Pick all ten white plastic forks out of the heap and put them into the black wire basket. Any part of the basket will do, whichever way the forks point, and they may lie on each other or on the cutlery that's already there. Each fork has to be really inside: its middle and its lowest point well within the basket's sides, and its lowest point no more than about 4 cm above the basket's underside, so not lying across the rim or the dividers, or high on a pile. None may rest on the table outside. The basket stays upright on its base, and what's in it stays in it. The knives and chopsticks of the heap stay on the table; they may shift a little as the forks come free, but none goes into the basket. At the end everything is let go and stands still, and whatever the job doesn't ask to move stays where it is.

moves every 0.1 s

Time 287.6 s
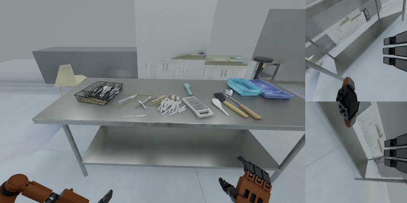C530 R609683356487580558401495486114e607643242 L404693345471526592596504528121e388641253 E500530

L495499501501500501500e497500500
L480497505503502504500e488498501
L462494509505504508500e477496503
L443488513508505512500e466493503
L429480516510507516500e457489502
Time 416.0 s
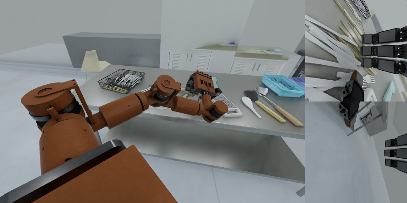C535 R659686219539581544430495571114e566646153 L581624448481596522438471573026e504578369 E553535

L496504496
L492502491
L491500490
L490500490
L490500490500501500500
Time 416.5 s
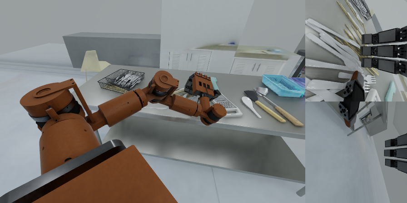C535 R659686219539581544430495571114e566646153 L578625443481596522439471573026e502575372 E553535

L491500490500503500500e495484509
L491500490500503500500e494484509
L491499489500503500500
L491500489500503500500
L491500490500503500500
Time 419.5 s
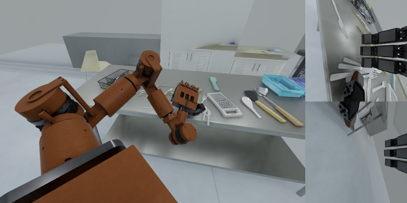C535 R659686219539581544430495571114e566646153 L550625412487596526454471584026e491560384 E553535

L490501490
L490501490
L492500491500501500500e505496496
L495500495e504495496
hold
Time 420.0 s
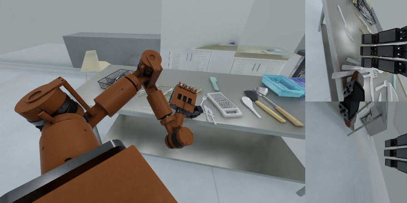C535 R659686219539581544430495571114e566646153 L546625407487596525455472585026e492559383 E553535

L500495500
L500489500
L500488500
L505493501498494498500
L510499502496488495500
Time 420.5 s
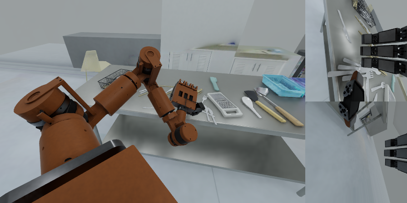C535 R659686219539581544429495571114e566646153 L548621408487596523450474582026e493557382 E553535

L512500502495486494500
L512500502495486494500e518502484
L512500502496486494500e520499482
L510500501496486496500
L506501500497492497500
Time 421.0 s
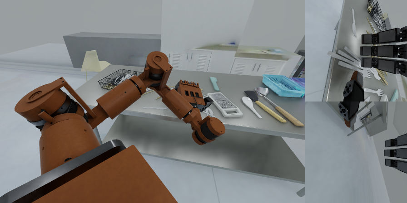C535 R659686219539581544430495571114e566646153 L554621409493599513429486569026e501559374 E553535

L506501500497493497500
L508500501497491496500e513497485
L508501501497492496500e514494484
L503496499498496499500
L501488500
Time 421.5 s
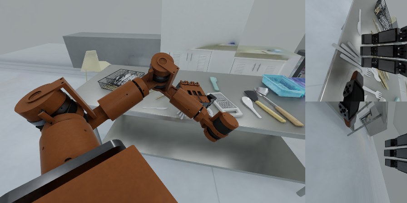C535 R659686219539581544430495571114e566646153 L557620409496600507421493561026e505558370 E553535

L500486500
L500486500e502480494
L500486500e503478493
L499491499
L500496500
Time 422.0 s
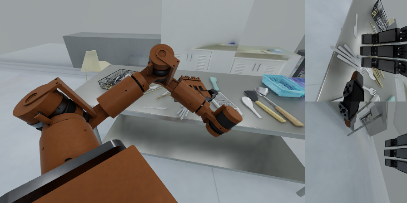C535 R659686219539581544430495571114e566646153 L557614409497600508421493560026e505550368 E553535

L500500500
hold
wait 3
L505501503e501502499
L515505511500501502500e503508498
L526508520500503504500e505515497
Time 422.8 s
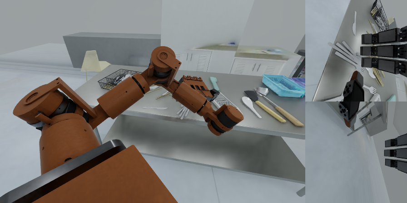C535 R659686219539581544430495571114e566646153 L561615412495600507422491562026e506553368 E553535

L534508529502505505500e505521496
L536505536504506507500e506525494
L532501538505506509500e505525493
L525498536506504508500e505523493
L518495528506504507500e504519494
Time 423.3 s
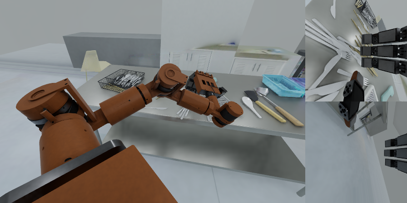C535 R659686219539581544430495571114e566646153 L576616429483597515429477566026e509564365 E553535

L510496517504502505500e502512497
L505499506e501506498
hold
hold
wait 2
L500506500
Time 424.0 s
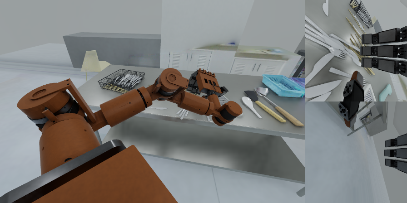C535 R659686219539581544430495571114e566646153 L579615434479596520431471567026e509567363 E553535

L500512500
L501514500
L501513500
L500513500
L500514500
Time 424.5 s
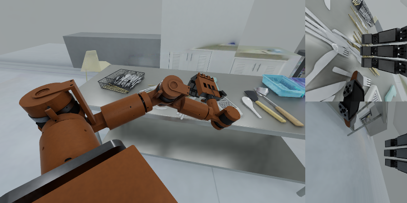C535 R659686219539581544430495571114e566646153 L579622434479596519431471566026e510573362 E553535

L500511500
L500507500e497511501
L500506500e497510502
L495503498
L488501496
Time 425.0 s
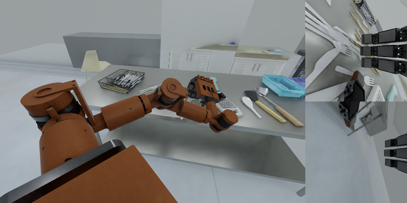C535 R659686219539581544430495571114e566646153 L578625433479596521431471567025e509576362 E553535

L486500496
L486500497
L492500498
L498500500
L500495500
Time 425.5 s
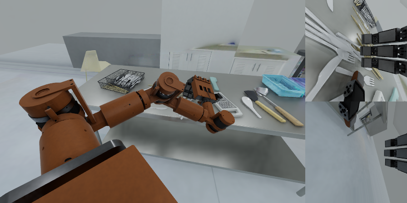C535 R659686219539581544430495571114e566646153 L573625432479596520431471566026e507573366 E553535

L500489500
L500490500
L496491500
L493489500
L492488500
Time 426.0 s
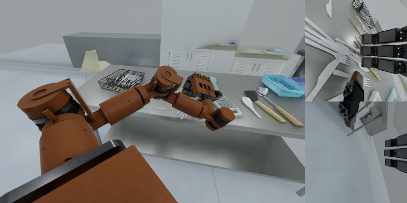C535 R659686219539581544430495571114e566646153 L571620432479596520432471567026e505567369 E553535

L492488500
L492488500
L492488500
L492488500
L494492500
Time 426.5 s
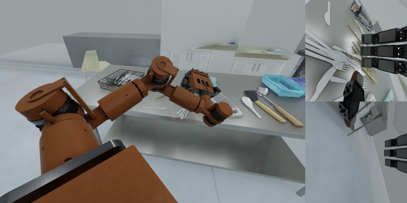C535 R659686219539581544430495571114e566646153 L567614432479596520431471567026e503561373 E553535

L497497500
L500499500
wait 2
B504497500
B507494500
B511491500
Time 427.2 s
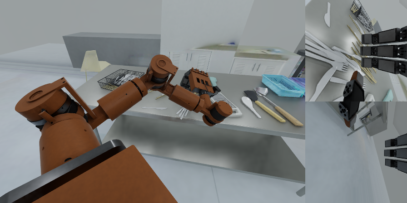C535 R659686219539581544430495571114e566646153 L567613432479596520431471567026e503560373 E553535

B514488500
B515488500
B515488499
B515488500
B515488500
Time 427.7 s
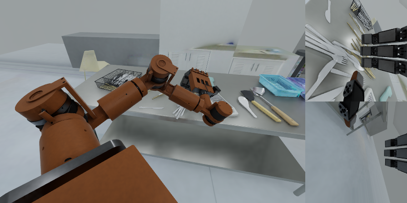C535 R662686220539581545429495570114e569646154 L568614433478596520431471566026e504561374 E553535

B516488500
B516488500
B516489500
B515489499
B515489500
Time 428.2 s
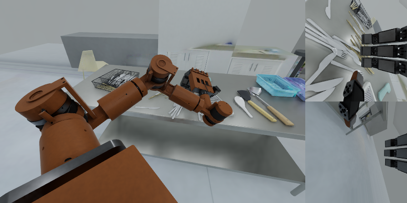C534 R660682220539581545429495570114e567642153 L566610432478596520431471566026e502557373 E553535

B515488500
B515488500
B516488500
B516488499
B516488499
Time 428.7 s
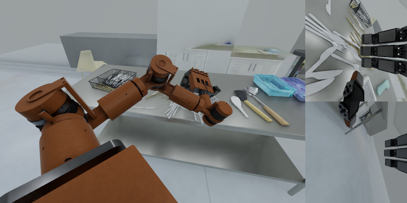C534 R663683223538581545428495570114e571643156 L568611435478596520430471566026e504558375 E553535

B515488500
B515488500
B511492500
B508495500
B505498500
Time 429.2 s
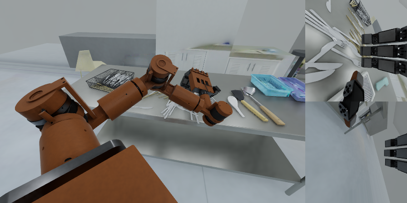C535 R659689218539581545429495570114e566648152 L565616431478596520431471566026e501563371 E553535

hold
hold
hold
L498501502500498498500e501503499
L493504506498491493500e504511496
L486509509496484488500e506520492
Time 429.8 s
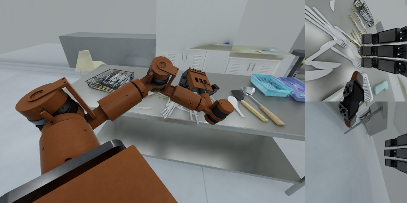C535 R659689218539581545429495570114e566648152 L563616433484597516423477560026e502566371 E553535

L480514508495480487500e507524490
L479517505496481488500e507523490
L484513502497487492500e504515493
L493506500498495498500e501505498
hold
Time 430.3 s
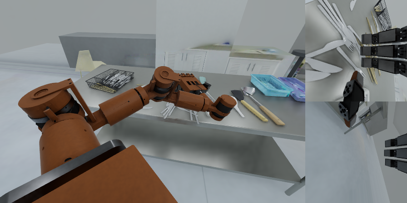C535 R659689218539581545429495570114e566648152 L555623434495600508409492541026e504574367 E553535

hold
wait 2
L498506502
L496511502
L495513502
L495513503
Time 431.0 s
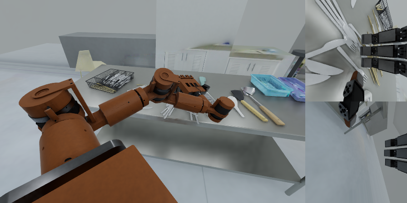C535 R659689218539581545429495570114e566648152 L554626435495600508409493541026e504576367 E553535

L497509502e502498497
L499509500e504498495
L499512499
L500509500
L500505500
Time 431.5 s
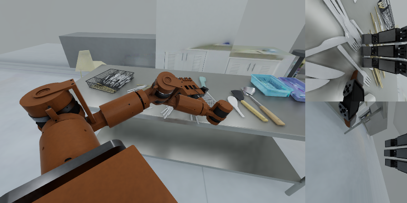C535 R659689218539581545429495570114e566648152 L554630436497600509409493541025e504577366 E553535

L500504499500500500494
L500503499500500500493
L499503500500500500496
L499503500500500500495
L499502499
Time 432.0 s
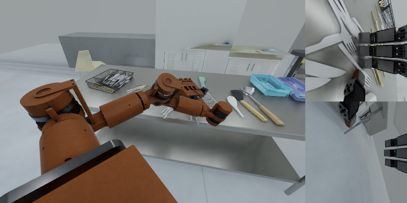C535 R659689218539581545429495570114e566648152 L554631436497599510409494541013e504578365 E553535

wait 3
L499500500
L499499499
L499497499
L499496500
L500494500
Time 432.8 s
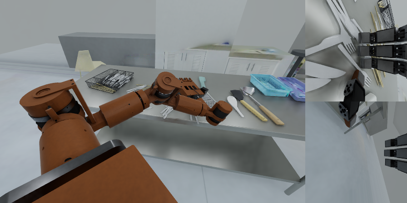C535 R659689218539581545429495570114e566648152 L554630436496600509409493541013e504577366 E553535

L500491500e502488500
L500488500e501486501
L500487500
L500486500
L499486500
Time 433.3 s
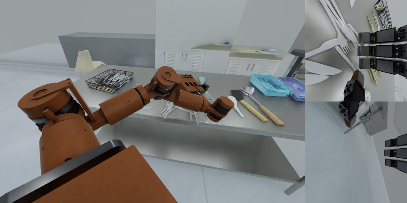C535 R659689218539581545429495570114e566648152 L554624435496600509409493541013e504571367 E553535

L500486500
L500487500
L500493500
hold
hold
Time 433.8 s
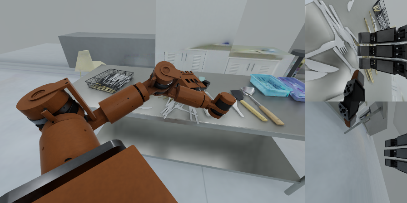C535 R659689218539581545429495570114e566648152 L554619436496600509409493541013e504568368 E553535

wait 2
L500505499499501501512
L499509499499501501512
L499508499
L500507499
L500508499500501500500
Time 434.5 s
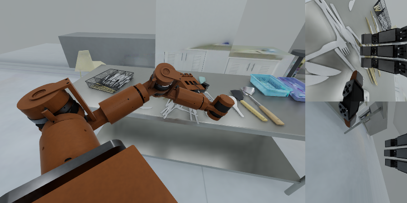C535 R659689218539581545429495570114e566648152 L553623435495600508409492542025e504569368 E553535

L500508499
L500504500
L500504499499501501500
L500506499
L500506499
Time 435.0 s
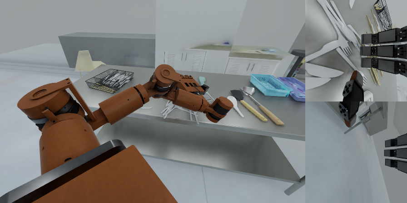C535 R659689218539581545429495570114e566648152 L553626434494600507410492543024e503571368 E553535

L499506499
L499504500
L500503500
L501503500
L501504500
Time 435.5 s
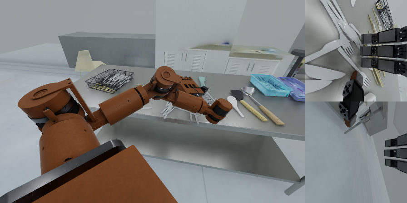C535 R659689218539581545429495570114e566648152 L553628434494600507410492543024e503572368 E553535

L500504500
L500503500
L500502500
L500503500
L500503500
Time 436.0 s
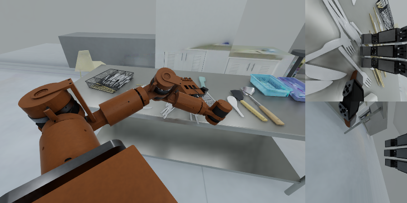C535 R659689218539581545429495570114e566648152 L553630434495600507410492543024e504573367 E553535

L500502500
L500502500
L500503500
L500503500
L500503500
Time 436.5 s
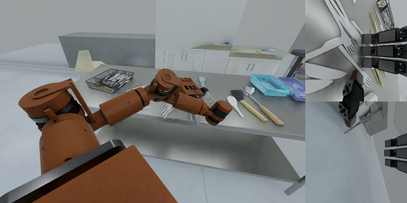C535 R659689218539581545429495570114e566648152 L554630434496600508410493543024e504574367 E553535

L500503500
L500504499
L500504499
L499503500
L499502500
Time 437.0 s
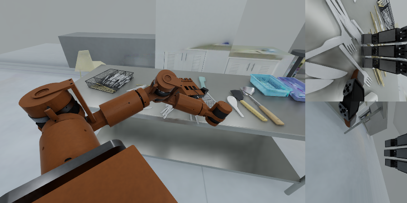C535 R659689218539581545429495570114e566648152 L554630435496600508410493543024e504575367 E553535

hold
hold
hold
L499502499
L498502499
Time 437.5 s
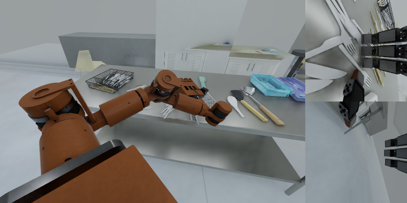C535 R659689218539581545429495570114e566648152 L554630435497600509410493543024e504575367 E553535

L498502499
hold
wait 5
L499502500499500501495
L499502500499500501495
L499502499499500501495
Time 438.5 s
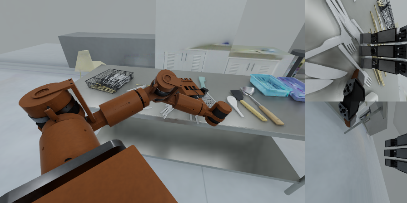C535 R659689218539581545429495570114e566648152 L554631435496600508410493543016e504575367 E553535

L499502499500500500494
L499502499
hold
L499502500
hold
L499500499
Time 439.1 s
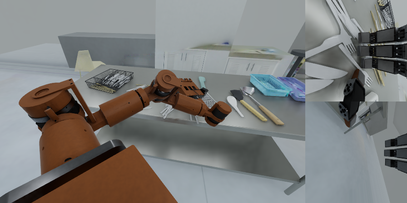C535 R659689218539581545429495570114e566648152 L554631435497600509410493544013e504575367 E553535

L499499499
L499498500
L499497500
L499494500
L500492500
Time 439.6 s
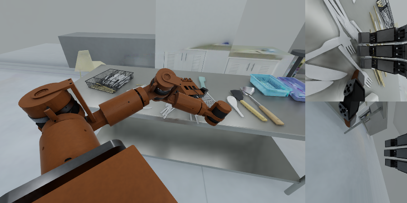C535 R659689218539581545429495570114e566648152 L553630434495600507410492544013e503573368 E553535

L500490500
L500486500
L500485500
L500486500
L500486500
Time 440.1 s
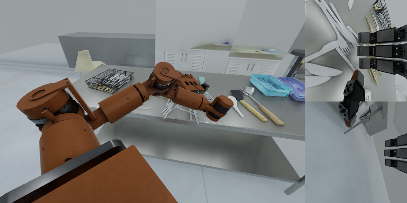C535 R659689218539581545429495570114e566648152 L553623434495600507410492544013e503568369 E553535

L500486500
L501490500
L501496500
hold
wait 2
L500505500500501500512
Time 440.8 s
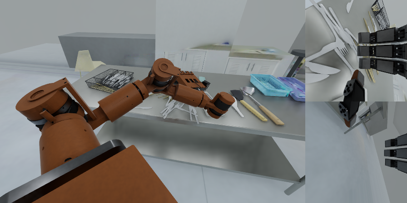C535 R659689218539581545429495570114e566648152 L553619435495600508410492544018e502566370 E553535

L500510500500501500512
L499506500
L499506499500501501500
L500508499
L500507500
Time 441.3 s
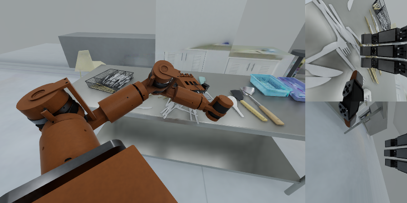C535 R659689218539581545429495570114e566648152 L553623434494600507411492545024e502568370 E553535

L500506500500501500500
L500507499
L500507499
L500504500500501500500
L500504500
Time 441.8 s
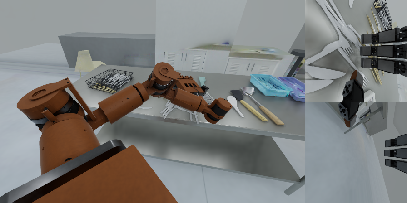C535 R659689218539581545429495570114e566648152 L553627433494600507412492546024e502569370 E553535

L500504500
L500504500
L500504500
L500504500
L500504500
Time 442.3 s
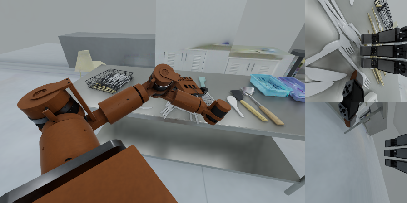C535 R659689218539581545429495570114e566648152 L553628434494600507412492546024e502571370 E553535

L500503500
L500503500
L501503500
L501503500
L500503500
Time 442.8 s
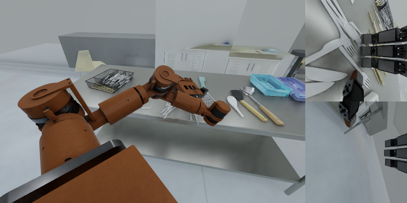C535 R659689218539581545429495570114e566648152 L553630434495600508412492546024e502572369 E553535

L500502500
L500502500500500500495
L500503500500500500495
L499502500
L499502500499500500494
